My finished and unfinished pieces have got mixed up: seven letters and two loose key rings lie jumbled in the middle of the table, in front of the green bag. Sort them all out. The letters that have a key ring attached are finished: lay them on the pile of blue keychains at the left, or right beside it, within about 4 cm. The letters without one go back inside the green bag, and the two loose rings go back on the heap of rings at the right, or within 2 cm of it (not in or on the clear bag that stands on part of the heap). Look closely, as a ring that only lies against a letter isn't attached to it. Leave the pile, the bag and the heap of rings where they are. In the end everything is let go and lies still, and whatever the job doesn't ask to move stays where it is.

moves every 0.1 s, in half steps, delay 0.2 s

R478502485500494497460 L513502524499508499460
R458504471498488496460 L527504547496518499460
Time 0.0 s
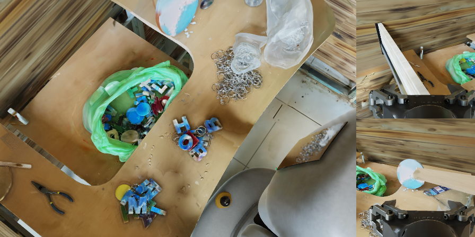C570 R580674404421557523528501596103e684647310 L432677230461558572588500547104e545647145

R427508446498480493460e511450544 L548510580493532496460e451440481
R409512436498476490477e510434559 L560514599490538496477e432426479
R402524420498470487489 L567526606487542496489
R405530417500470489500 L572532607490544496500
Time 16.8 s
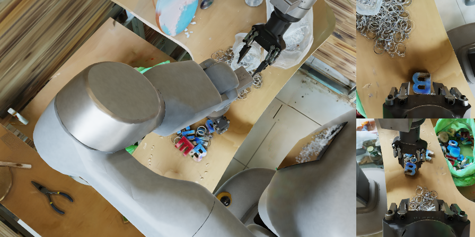C570 R542710361465588467432501573050e641591378 L519737331508600504553499415043e471595284

L500500500500500500465
L501500499500500500465
L501500499500500500465
L499484499
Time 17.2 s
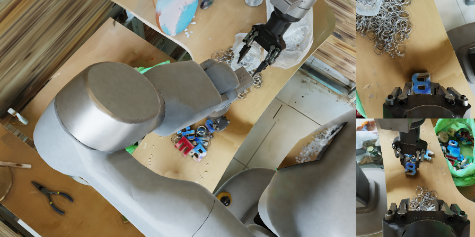C570 R542710361465588467432501573050e641591378 L520737332508600504553499415036e471595284

L499468499
L497446500
L499432499
L478434479503496497490
L459444458506492494490e484438424
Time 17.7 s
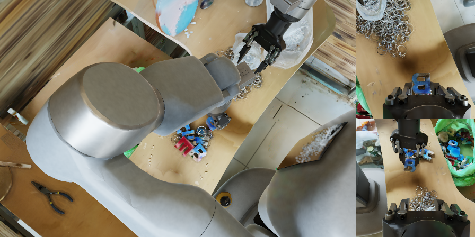C570 R542710361465588467432501573050e641591378 L519730331508600503553499415036e471590280

L433466428505488491490e468446397
L419480408505488491490
L417490404505486491490
L430490414507486490490
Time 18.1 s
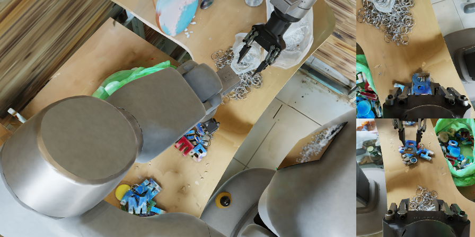C570 R542710361465588467432501573050e641591378 L509720322513599509558500418036e467579264

L449492435505490491490e491478414
L462494453503492494490e503478445
L481496476
L494500492
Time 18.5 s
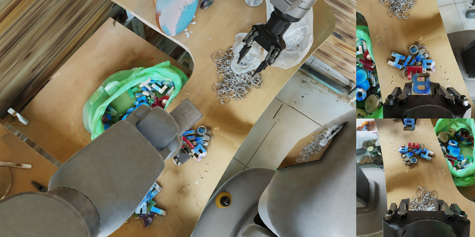C570 R542710361465588467432501573050e641591378 L496718307518597514565499424036e461576243

hold
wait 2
R484506482504500496500 L484500476
R468510464508500491500 L465500456
R449516429511498486500 L442502425
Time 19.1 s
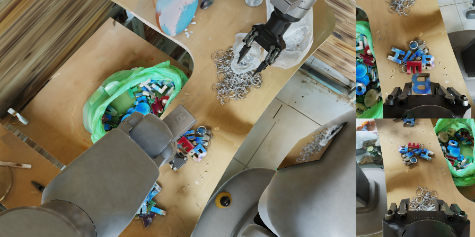C570 R541710361465588468432501574050e639590379 L494718305518597515565499424036e461574238

R436522411514496483500 L427502408
R428526396515492481500 L420502396
R426528396517494480500 L417502396e511510378
R423526396518494478500 L414508396501492499490e513524371
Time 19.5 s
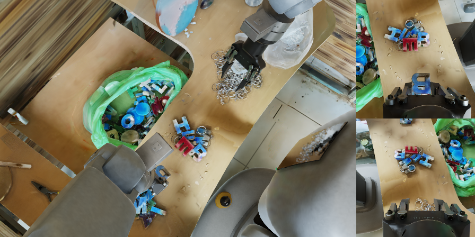C570 R529713349474594477434500575050e616586384 L481718289518597515565499424037e462573223

R419526400518494478500e272480446 L411512399504486496490
R420524410517496483500e294478420 L413518397506478494490
R425520422517496485500 L410522397508470494490
R445516445513496490500 L429532415508472494490e521544415
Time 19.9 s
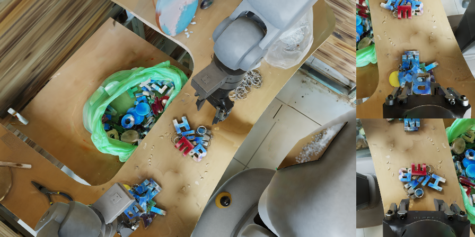C570 R514718328490599488432502574050e574582380 L466720268520596517569499427037e465577199

R457510461508498494500e418484424 L442540436507476496490e507548438
R480506483e452470437 L481542488504486496490
R490500499 L508544521
R500500506 L522540532
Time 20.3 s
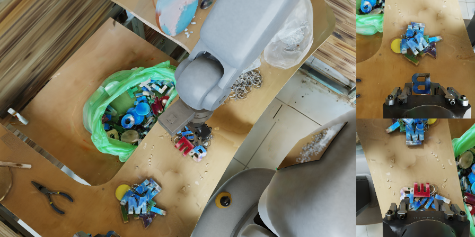C570 R505721318497600495432502573050e551580366 L455726253521594525579499439037e469584185

Re492486479 L522538518
Re491482475 L513534515
L510534513
L503522506500500500514
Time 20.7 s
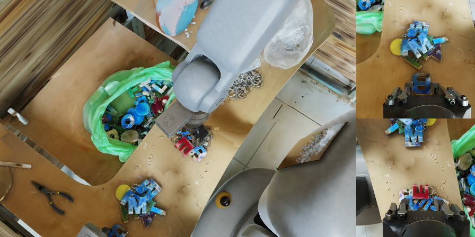C570 R503721317497600496432501573050e548577361 L457735258521594526581499441036e464592185

L500500500500500500508
R500500500 L500500500500500500506
hold
hold
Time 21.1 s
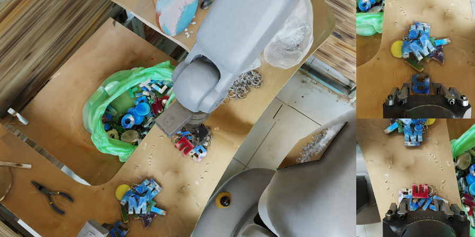C570 R503721318497600496432501573050e548576360 L457736259520594526580499441044e463593186

hold
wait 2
R499520499497500494500 L500472500
R496540496493498490500 L501444501
R494556497491498489500 L503436506
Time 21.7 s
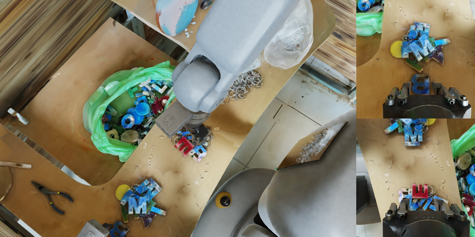C570 R503721317497600496431502573050e547577359 L457735259520594526580499441044e463592186

R491558497490500487500 L504442504
R494546497494500492500 L504468498
R493532502 L503490497
R499524499 L506502497
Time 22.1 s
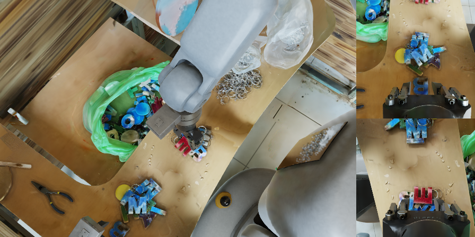C570 R503731317506599489431511571050e542585360 L457724260520594527580500441044e468585184

R501526499
R501516499
R501506499
hold
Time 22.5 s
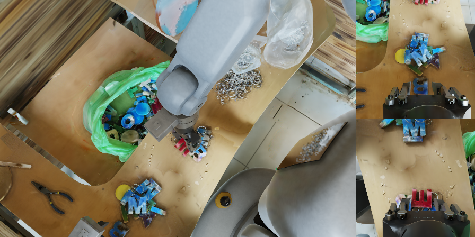C570 R502735316506599489431512572050e539589360 L457723260520594527580500441044e468584184

hold
R499502501499500499460 L510492518503500497500
R499502501499500499460 L522486538504502496500
R500502500500500500460 L537476566508502494500
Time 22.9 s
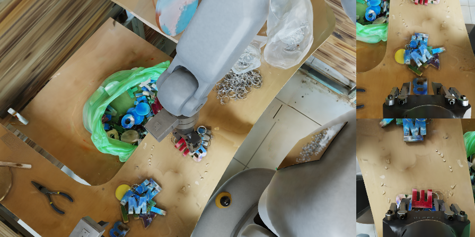C570 R502736316506599489431512571046e539589360 L458723261520594527580500441044e468585184

R500502500500500500460 L549470582511502491500
R501502501500500500460 L550468584513504490500
L547472578511504491500e482522510
R501484501 L534480560508502494500e483520509
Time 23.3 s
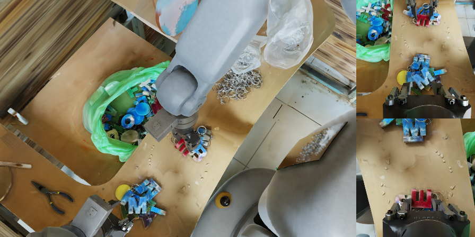C570 R502736316506599489431512571042e539589360 L465718274525591532580499440044e466586186

R501468501 L528484543507502496500
R492452509499504501490 L512492520
R482446516499510504490 L503498506
R461458543499530513490
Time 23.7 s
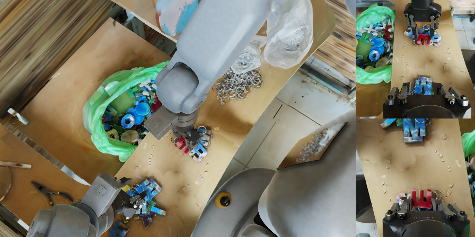C570 R502732317506599489432512572042e541587361 L472714285530588537579499438044e463589188

R445472561500546520490
R442482572501550523490
R444484568499546521490
R457488553499536516490
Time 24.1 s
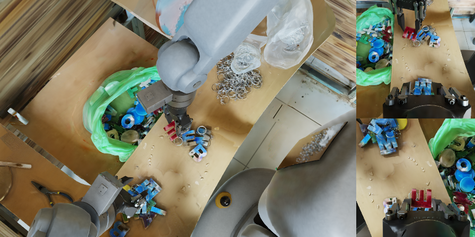C570 R493725326493599489450506586042e549583366 L472714285530588537579499438044e463589189

R467492538500526511490
R483496517499512504490
R496498504
hold
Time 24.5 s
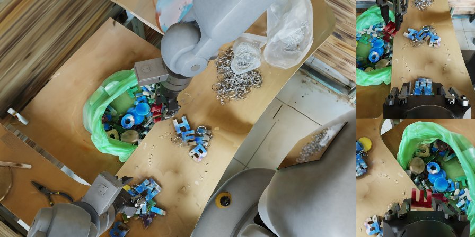C570 R485723336480598492471502596042e554583370 L472714285530588537579499438044e463589189

hold
hold
R480508512499508504490
R460516525499518510490
R441528538500528514490
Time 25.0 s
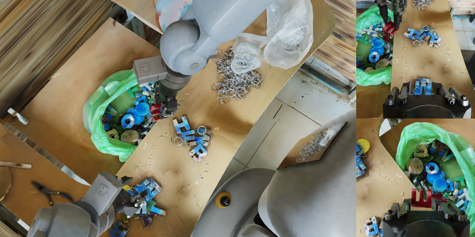C570 R485723336480598492472502596042e554584371 L472714285530588537579499438044e463589189

R436536541500534514490
R446552534500520508490e485572524
R457560525500506503490e484580523
R472562518
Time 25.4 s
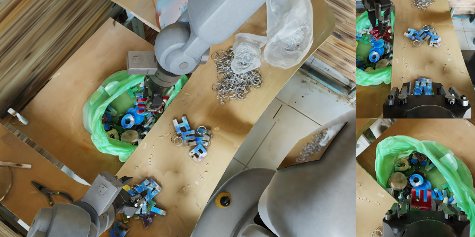C570 R474729343470595496490501600042e551592373 L472714285530588537579499438044e463589189

R480558512
R489546503
R497536503e502544513
R496518502499500501514e507530513
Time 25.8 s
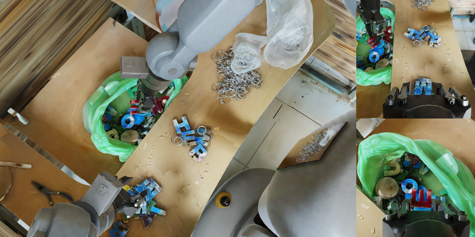C570 R469741346470595497492501600042e548604376 L472714285530588537579499438044e463589189

R499508499497500500510
R497498500500500500508
hold
hold
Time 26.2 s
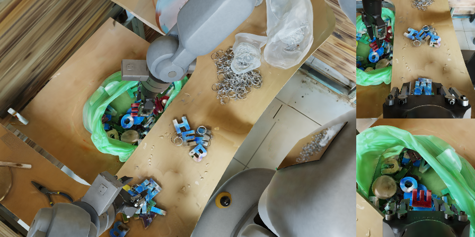C570 R469745347470595496492501600050e548609377 L472714285530588537579499438044e463589189

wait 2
L509502514497490500507
L518506531492482500507
R504472496 L539512549486472500505
R507444493e527470512 L548516560484462502500
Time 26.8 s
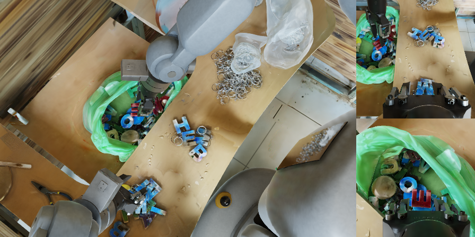C570 R468745347470595497492501600050e548608377 L472714288527589537582499443047e462589191

R511418491e540454516 L559518565483460500500
R521412490 L562518568482458502500
R552420495499486504500 L561518572482458502500e477484658
R579434504497474509500 L562518571480458500500e495476676
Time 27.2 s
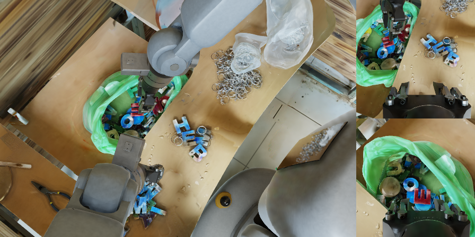C570 R471733346470595497492501600050e554602379 L479717301514593533596495472050e456588208

R616458512496470507500 L551518574480456503500
R630468511495466509500e625446523 L546516580482454505500
R637474512493464507500e633450514 L541514573485460505500
R636472517496464507500 L534512569487464505500
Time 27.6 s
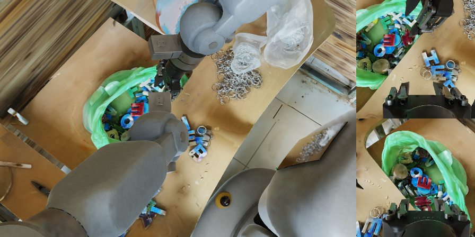C570 R487721347465593489474501596050e574591385 L491721314504598522600495507050e455586241

R632472515495466509500 L522510552492472503500
R632470513495466509500 L514506541496482502500e491550533
R619472514495470509500 L505502518497490500500e472558498
R608474515495472509500 L506502506
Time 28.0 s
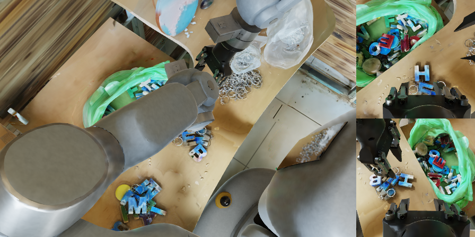C570 R514715351465591477448502585050e604585386 L498723326497599513595499530050e460588263

R579482512496480507500e614522476
R553486509497488506500e582522481 Le480536483
R523492502497494503500 Le480536483
R504496501
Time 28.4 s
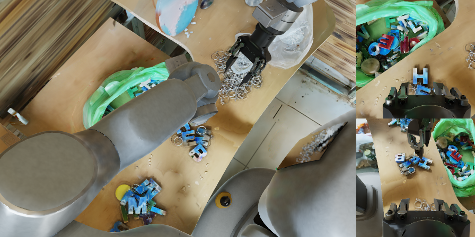C570 R533711354465588468434501575050e628586382 L499723327497599512594499533050e457595262

hold
hold
hold
hold
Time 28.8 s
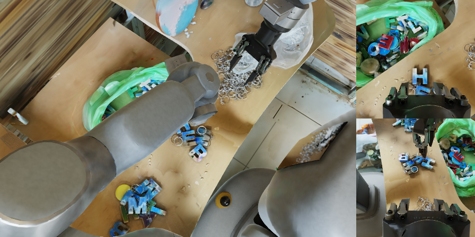C570 R536710354465587466432501573050e632587381 L499723327497599512594498533050e455598261

hold
hold
hold
hold
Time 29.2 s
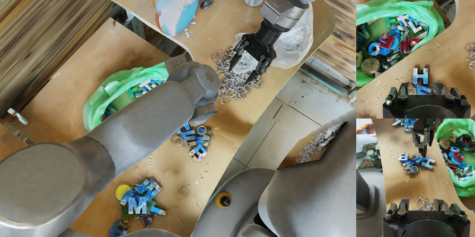C570 R536710354465587466432501573050e632587381 L499723327497599512594499533050e454600261

L499520504
L496542507497500500500
L496554507494498500500e490564516
L495554509496498499500e487572510
L500542506
L497528506
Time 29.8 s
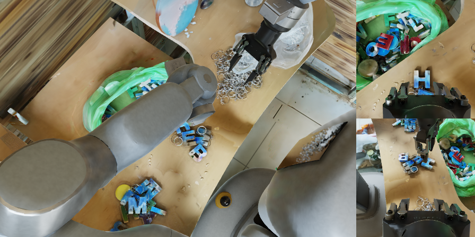C570 R536710354465587466432501573050e632587381 L498731328497599510595500533050e454607263

L499524504e493540499
L500526503e493546496
L503516500
hold
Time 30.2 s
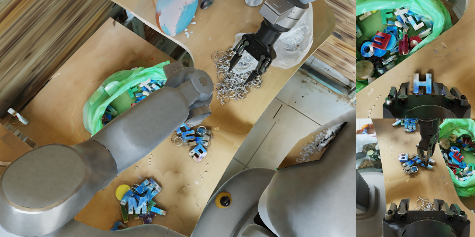C570 R536710354465587466432501573050e632587381 L498737329497599510594499533050e452615263

hold
hold
hold
L500500500499500501460
L500500500499500501460
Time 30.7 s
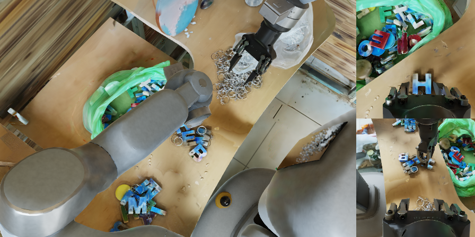C570 R536710354465587466432501573050e632587381 L498738329498600510594499533050e452618263

L501500501499500499460
L501500501499500499464
L500500500500500500464
L500500500500500500464
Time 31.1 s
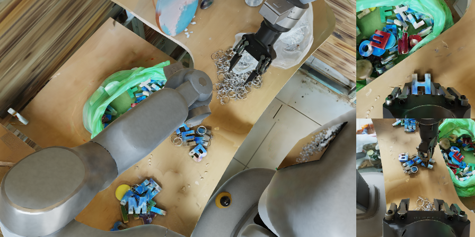C570 R536710354465587466432501573050e632587381 L498738329498600509594499533038e452618263

L501484499
L501470499
L500448500
L499436499e492480473
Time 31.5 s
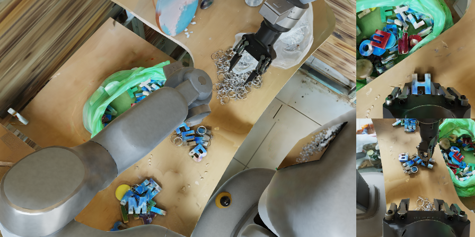C570 R536710354465587466432501573050e632587381 L498737329498600509594499534038e452616263

L498436490501508501490e488480463
L501442476501514499490
L499460455500532500490
L497474445500546500490
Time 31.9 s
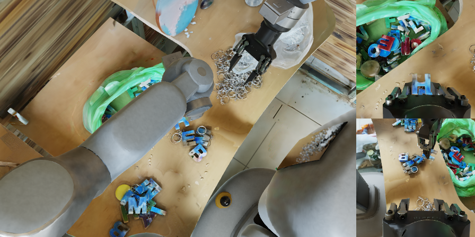C570 R536710354465587466432501573050e632587381 L497725328498600509595499531038e450612257

L500486428499552499490
L498488421499552499490e525382463
L495490424499548501490e543358483
L487488430499544504490
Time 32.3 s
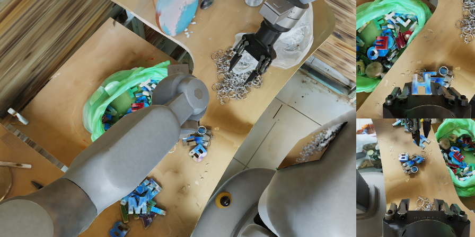C570 R536710354465587466432501573050e632587381 L496720317502599510600498498038e449604246

L493494444496532502490
L496496458497522500490e521456487
L497498480499510501490e514472497
L500500492
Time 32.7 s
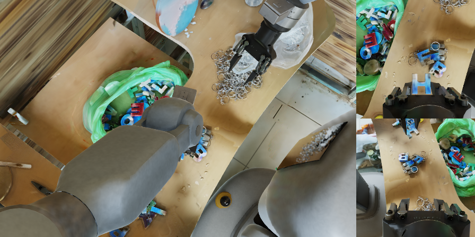C570 R536710354465587466432501573050e632587381 L495718306504600509596499471038e455585242

hold
hold
hold
R491506483504500496500 L498504473
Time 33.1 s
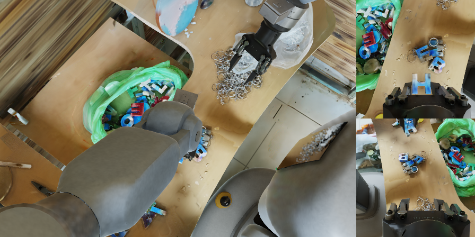C570 R536710354465587466432501573050e631587381 L494718305504600508595499468038e457582241

R481512465508500491500 L495506448
R469518431512500487500 L492512412e509474442
R461524413514500483500 L491514394e517466430
R458528396515496478500 L489516376
R452530396518498478500 L490516371
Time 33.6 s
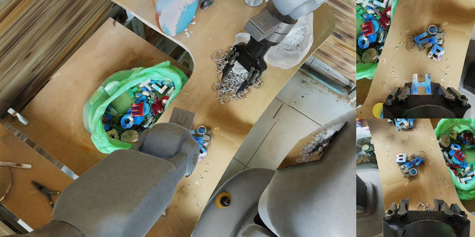C570 R530713347471592474434500575050e617584383 L492720293503600509595500468038e457581232

R451530395518496478500 L486520376503522494490e530478390
R451530395517496480500e288486433 L480520384508542491490e547458410
R449526412517498483500e311478408 L472530407508538494490
R453522428517498485500 L476538430504528496490
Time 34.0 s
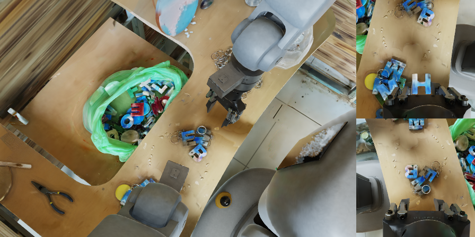C570 R520718326486598485435502576050e579582381 L488723270506599511590500457038e460578213

R462516450513500490500 L479550467501512499490
R471510464508500494500e432494438 L483558495
R484504485e466486457 L494550503
R492500500 L496538502
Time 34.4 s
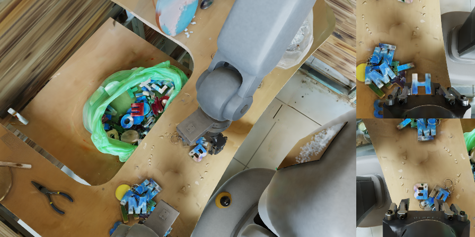C570 R513722312496600495435502576050e551580366 L484732259510599513582499442038e461578208

R499500507 L497520500500500500514
R499500504 L497508500500500500507
R499498504 L496502502500500500506
R499498504
